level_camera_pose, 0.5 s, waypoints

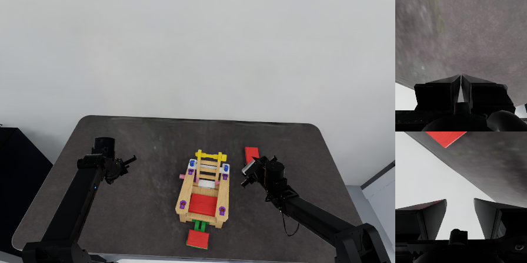R 231 742 478, -25 43 86, -75 48 -46, 40. L -292 726 416, -5 90 42, -87 17 -46, 0. Camera 886, 1 75 66, 100 -2 0
R558686369475543586425548454040 L427681354495590542413517454000

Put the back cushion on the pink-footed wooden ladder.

R564695378492562578406523473084
